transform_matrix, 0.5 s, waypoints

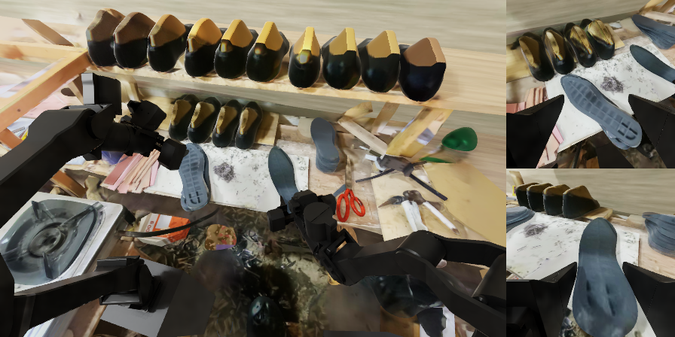R 331 12 35, 81 46 -37, 51 -86 2, 56. L 316 339 184, 63 -21 -74, -31 -95 0, 86. Camera 3 36 591, 58 16 -80, 26 -97 -1
right matrix: 0.306 0.505 0.807 0.331 0.201 -0.863 0.464 0.012 0.931 0.020 -0.365 0.035; gripper: 0.056
left matrix: 0.709 -0.310 0.633 0.316 -0.228 -0.951 -0.210 0.339 0.667 0.004 -0.745 0.184; gripper: 0.086

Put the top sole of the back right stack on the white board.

right matrix: 0.302 0.504 0.809 0.330 0.203 -0.863 0.462 0.012 0.931 0.025 -0.363 0.026; gripper: 0.079
left matrix: 0.709 -0.310 0.634 0.316 -0.229 -0.951 -0.209 0.339 0.667 0.004 -0.745 0.184
